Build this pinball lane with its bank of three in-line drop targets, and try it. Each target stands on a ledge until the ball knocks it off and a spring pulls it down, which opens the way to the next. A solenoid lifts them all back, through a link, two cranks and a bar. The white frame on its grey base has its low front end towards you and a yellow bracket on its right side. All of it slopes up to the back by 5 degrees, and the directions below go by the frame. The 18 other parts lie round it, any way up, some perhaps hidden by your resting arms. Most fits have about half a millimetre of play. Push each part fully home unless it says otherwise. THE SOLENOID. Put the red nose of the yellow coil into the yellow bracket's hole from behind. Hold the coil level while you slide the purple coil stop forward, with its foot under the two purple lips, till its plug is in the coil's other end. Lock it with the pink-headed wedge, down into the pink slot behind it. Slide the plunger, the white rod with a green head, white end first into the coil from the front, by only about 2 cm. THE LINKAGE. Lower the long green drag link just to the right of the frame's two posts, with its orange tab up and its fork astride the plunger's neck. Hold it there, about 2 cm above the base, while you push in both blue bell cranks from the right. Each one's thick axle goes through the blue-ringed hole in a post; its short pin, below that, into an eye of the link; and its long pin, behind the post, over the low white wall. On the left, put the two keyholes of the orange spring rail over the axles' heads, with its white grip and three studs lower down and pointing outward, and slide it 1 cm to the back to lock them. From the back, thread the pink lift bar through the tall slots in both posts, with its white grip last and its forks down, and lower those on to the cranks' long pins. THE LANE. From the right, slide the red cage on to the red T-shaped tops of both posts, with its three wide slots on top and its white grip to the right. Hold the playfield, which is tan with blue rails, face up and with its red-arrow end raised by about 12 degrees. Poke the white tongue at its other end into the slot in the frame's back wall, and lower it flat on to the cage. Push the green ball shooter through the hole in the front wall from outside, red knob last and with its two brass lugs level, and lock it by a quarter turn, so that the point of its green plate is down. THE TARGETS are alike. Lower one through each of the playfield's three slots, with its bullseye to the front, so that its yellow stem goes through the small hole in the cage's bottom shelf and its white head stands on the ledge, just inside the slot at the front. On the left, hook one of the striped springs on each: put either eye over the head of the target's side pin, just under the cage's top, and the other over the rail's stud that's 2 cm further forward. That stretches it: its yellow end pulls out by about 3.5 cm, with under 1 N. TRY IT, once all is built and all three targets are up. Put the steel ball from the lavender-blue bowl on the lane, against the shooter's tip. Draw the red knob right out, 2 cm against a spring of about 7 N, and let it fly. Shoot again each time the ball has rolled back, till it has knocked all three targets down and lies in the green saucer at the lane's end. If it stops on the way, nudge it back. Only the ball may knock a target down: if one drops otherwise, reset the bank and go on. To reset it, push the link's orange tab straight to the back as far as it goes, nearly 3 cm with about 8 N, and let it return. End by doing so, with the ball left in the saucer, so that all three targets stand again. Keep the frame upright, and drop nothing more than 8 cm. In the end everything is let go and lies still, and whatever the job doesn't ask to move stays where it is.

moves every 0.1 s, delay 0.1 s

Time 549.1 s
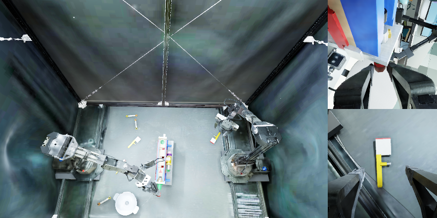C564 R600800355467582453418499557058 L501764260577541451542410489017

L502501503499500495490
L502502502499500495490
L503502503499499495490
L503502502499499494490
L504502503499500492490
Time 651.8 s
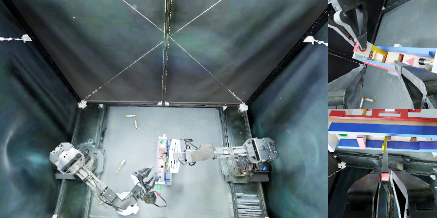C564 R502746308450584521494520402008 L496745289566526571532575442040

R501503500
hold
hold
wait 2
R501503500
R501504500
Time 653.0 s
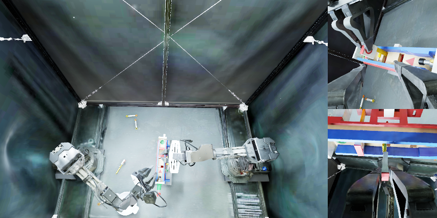C564 R502750308450584521494520402008 L496745289566526571532575442040

R501508500
R500505500
R500503500
hold
hold
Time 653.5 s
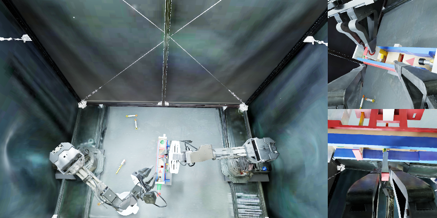C564 R502752308450584521494520402008 L496745289566526571532575442040

hold
hold
hold
hold
hold
hold
hold
hold
hold
hold
hold
hold
hold
hold
hold
hold
R501501500
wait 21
R500502500501500499493
R500504499
R500507499
R499509500
R499510500
R499510500
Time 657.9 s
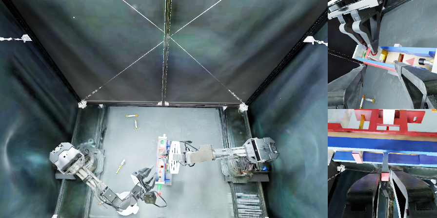C564 R502753308450584521494521402008 L496745289566526571532575442040

R499509500
R499506500
R499505500
R499505500
R499504500
R499504500
R499504500
R499504500
R499504500
R499504500
R499503500
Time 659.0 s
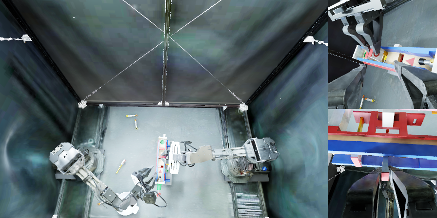C564 R502755308450584521494521402008 L496745289566526571532575442040

hold
hold
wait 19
R500500500501499498493
R500501501501500497493
hold
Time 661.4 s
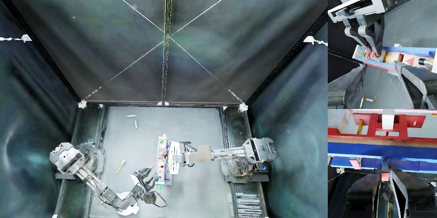C564 R502756308452585522494521402008 L496745289566526571532575442040

hold
hold
hold
hold
hold
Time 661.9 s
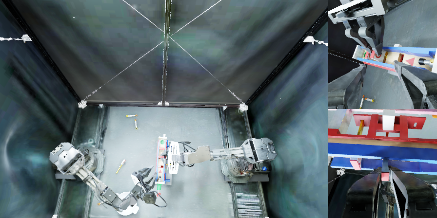C564 R502757308453586522494522403008 L496745289566526571532575442040

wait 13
R500502499
R500503499
R500504500
R500505500
R501507500
R501509500
R501508500
R501506501
R501504500
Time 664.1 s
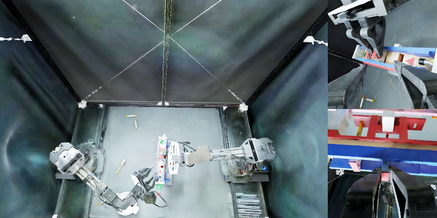C564 R502757308453586522495522403008 L496745289566526571532575442040

R501504500
R501504500
R501505501
R501504501
R501503500
R501503500
R501503500
R501503501
R501503501
R501503500
R501503501
R501502501
R501503501
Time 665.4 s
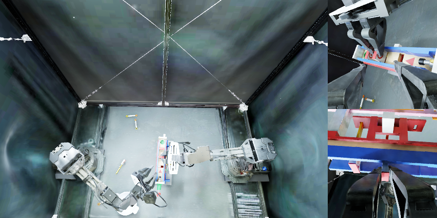C564 R502758308453586522495522403008 L496745289566526571532575442040

R500502500
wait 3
R500502500
R500504499
R500503497
R500504496
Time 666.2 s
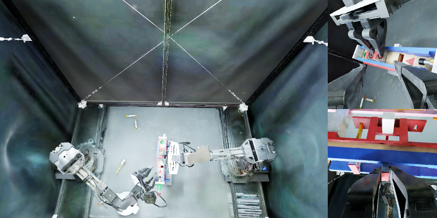C564 R502758308453585522494522403008 L496745289566526571532575442040

R500504496
R500503496
R500503496
R500503496
R500503496
R500503496
R500503496
R500503496
R500503496
R500503496
R500502496
R500503496
R500503496
R500502496
R500503496
R500502496
R500503496
R500502496
R500503496
R500501496
R500499496
R500499496
R500499496
R500499496
R500499496
R500499496
R500500497
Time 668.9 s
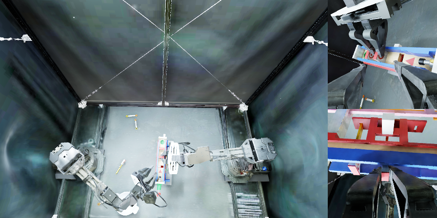C564 R502759308453585523494522403008 L496745289566526571532575442040

R500499497
R500500497
R500500497
R500500497
R500500497
R500500497
R500500497
R500500497
R500500497
R500500497
R500500497
R500499497
R500498498
R499496500
R499497499
R500498500
R500497500
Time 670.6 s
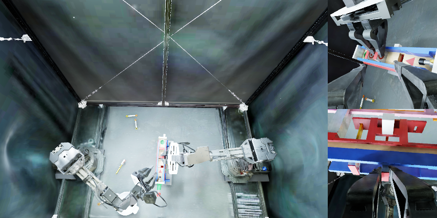C564 R502759308454586523494523403008 L496745290566526571532575442040

R500497500
R500498500
R499498500
R500498500
R500498500
R500498500
R500498500
R500498500
R500498500
R500498500
R500498499
R499498498
R499498497
R499498497
R499499496
R499499496
R499499496
R499499496
R498499496
R499499496
R499499496
R499499496
R498499496
R498499496
R499499496
R499499496
R499499496
R499499496
R500500498501499500515
R501500501501499500515
R501500503500499500512
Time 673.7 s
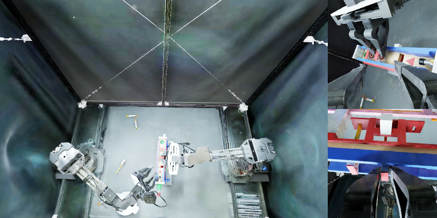C564 R503759307454586522495522403015 L496745290566526571532575442040

R501499510
R502500513
R501500513
R501501513
R501503513
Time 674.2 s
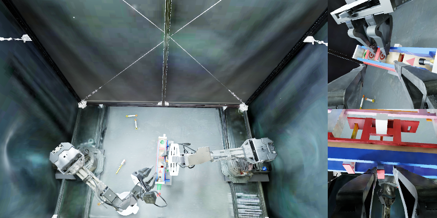C564 R503758306454586520496521402022 L496745290566526571532575442040

R501503513
R501503513
R501502513
R501502513
R501502511
R501502511
R501502511
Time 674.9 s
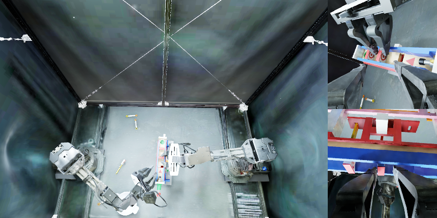C564 R503758306453586520497521402022 L496745290566526571532575442040

R501503511
R501502511
R501502511
R501502511
R501502511
R501502511
R501502511
R501502510
R501501509
R501502509
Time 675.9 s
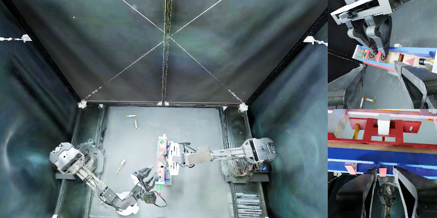C564 R503758307453586520496521402022 L496745290566526571532575442040

R501501508
R501501508
R501501508
R500502508
R500502508
R500502508
R501501508
R501501508
R501502506
R500502505
R500501505
R500501504
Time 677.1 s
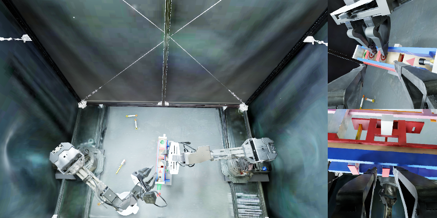C564 R503758308453586521496521402022 L496745290566526571532575442040

R501501503
R501502503
R500501503
R500501502
R500501502
R500501502
R500501502
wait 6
R502497498 L499500503500501504493
R504494495 L498500506499501507493
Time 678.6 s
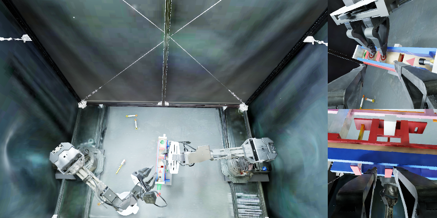C564 R503758309454586522495522403022 L496745290565527571531576442039

R507487493 L496499510496501511495
R509481492 L494496513494501514500
R514475490 L493493513492504516500
R519471489 L492492512490506517500
R528481492499499501500 L493490508490507515500
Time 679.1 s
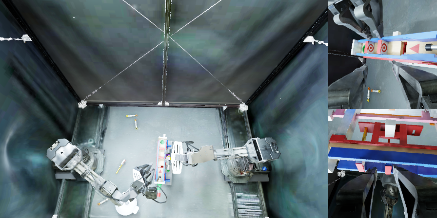C564 R508754308455587522495523403022 L494746294560544567511578439034

R535493494498499501500 L495488505490508512500
R533503496497499500500 L496489502491508509500
R533510497497499499500 L497489500491508507500
R535515498497499499500 L497488499492510506500
R537518499497499499500 L497487498492510506500
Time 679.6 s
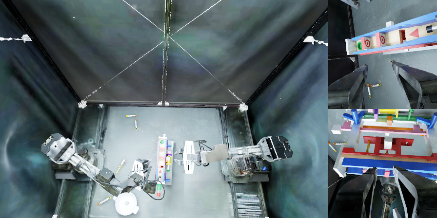C564 R522752307454587520496520402022 L492743296557562554488571431034

R537520500497499499500 L496487499492511506500
R537522501497499499500 L496487499492512506500
R536522500497499498500 L496487499492512505500
R535524500497499498500 L496489499492512505500
R535526500497500498500 L495490499492513505500
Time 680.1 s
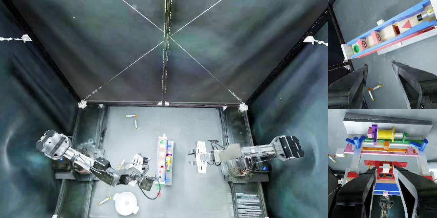C564 R538759308454587516498517401022 L490740297557573538467562429034

R531525500 L495491499493512505500
R530526499498500498500 L493493500493514506500
R531527499497500498500 L491496501492516507500
R527526499497500498500 L490500503491517508500
R522523499498500498500 L489504503490517509500
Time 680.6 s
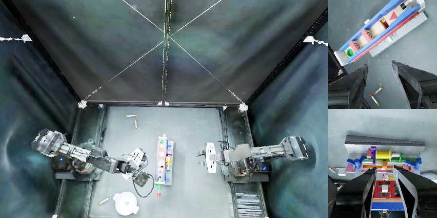C564 R552769308454588513499514401022 L486738298553583519444551434034

R513516499 L487510502489517510500
R506510499 L485514501489517511500
R502507499 L484519501488516511500
R501505499 L483522501487516511500
R501505499 L484523500485515510500
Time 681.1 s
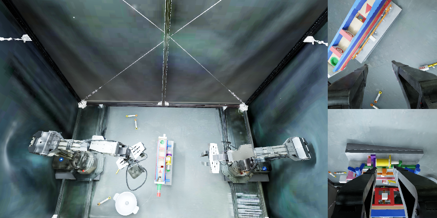C564 R556772309454588512499513401022 L480744301539592492420530449034

R501506498 L484522498483515509500
R500505498 L487523498482515508500
R500505499 L489523498482515507500
R500505499 L492525500482516506500
R500505498 L493525501482516504500
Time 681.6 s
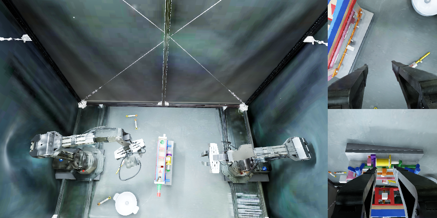C564 R556772309454588512499513401022 L474753303524590464406512467034

R500505498 L495527504483516503500
R500505499 L496530507483517503500
R500505499 L495534509484518504500
R500505498 L494537511485517504500
R500505498 L496526506489511503500
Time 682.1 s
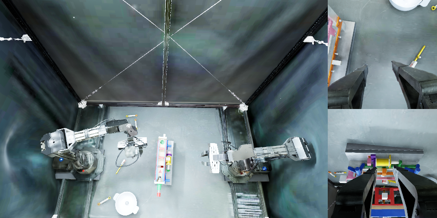C564 R556772309454588512499513401022 L472766308508582443400505493034

R500505499 L494526505490510504500
R500505499 L492531505489513505500
R500505498 L492529506490511505500
R500505499 L490530507491511505500
R500505499 L488532508491513505500
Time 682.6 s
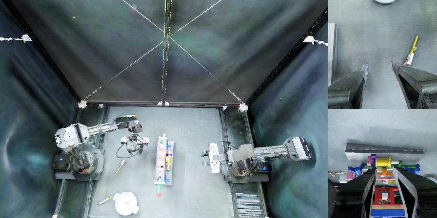C564 R556772309454588512499513401022 L468778312492575434401498510033

R500505498 L489528506492512505500
R500505498 L487528507491512505500
R500505499 L485530507489513505500
R500505499 L487524506491510504500
R500505498 L487521505490509504500
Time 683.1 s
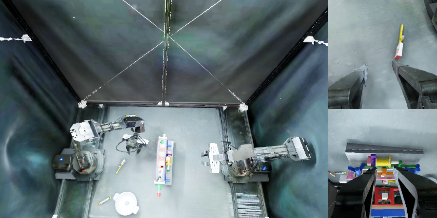C564 R556772309454588512499513401022 L462790315474566430404493528033

R500505498 L487520504490509503500
R500505499 L487520503490509503500
R500505499 L493511501493505502500
R500505498 L494509500493504502500
R500505498 L494508500493504501500
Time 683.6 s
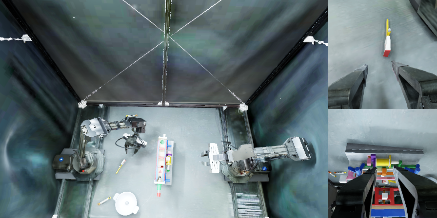C564 R556772309454588512499513401022 L456798317462557427409492540033

R500505499 L493508501493504501500
R500505499 L495506500494503501500
R500505498 L497505499495502501500
R500505498 L497504499495502500500
R500505499 L497504499495502500500
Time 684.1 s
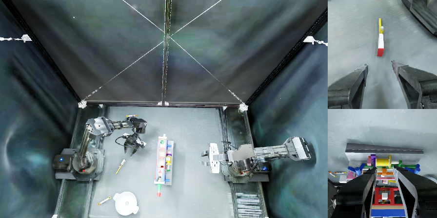C564 R556772309454588512499513401022 L453802318457551426412492546033

R500505499 L496504499495502500500
R500505498 L497503499495502500500
R500505498 L498502499496501500500
R500505499 L500500498497500500500
R500505499 L501499498
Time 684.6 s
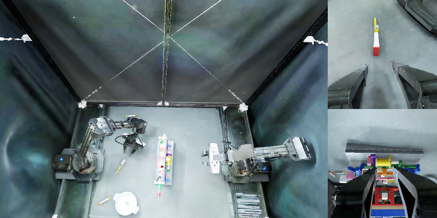C564 R556772309454588512499513401022 L451804319454548425413493549033

R500505498 L501499497
R500505498 L501498497
R500505499 L501498497
R500505499 L501498498
R500505498 L501498497
R500505498 L501498497
R500505499 L501498497
R500505499 L501498497
R500505498 L501498497
R500505498 L502499498
R500505499
R500505499
R500505498
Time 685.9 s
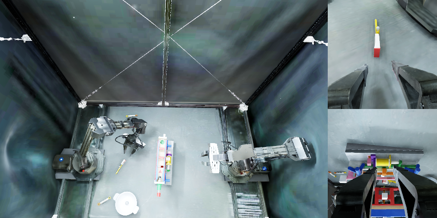C564 R556772309454588512499513401022 L452803318455547424413494549033

R500505498
R500505499 L498501494500500497500
R500505499 L495503490502501494500
R500505498 L493504486502501494500
R500505498 L493502485502501494500
R500505499 L494501488502501496500
R500505499 L495501490
